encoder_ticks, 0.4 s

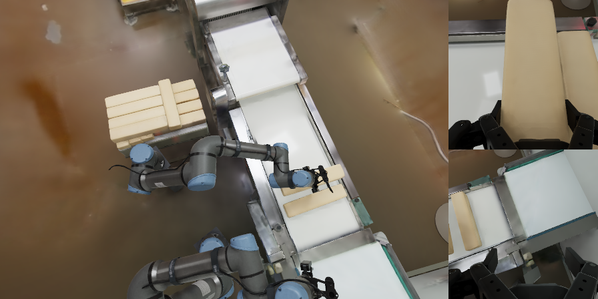R joints -113 -57 -99 -88 81 14, 235 -596 504, 34 -32 -88, -65 -76 2, 88. L joints -130 -144 -55 -41 100 -17, 655 -364 115, 48 -18 -86, -36 -93 0, 78. Camera 107 -262 1493, 19 24 -95, 78 -62 0
758,1397,926,1050,2973,2205,88,567,406,1423,1581,3186,1849,78

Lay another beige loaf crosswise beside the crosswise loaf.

758,1397,926,1050,2973,2205,88,568,413,1424,1576,3185,1850,78
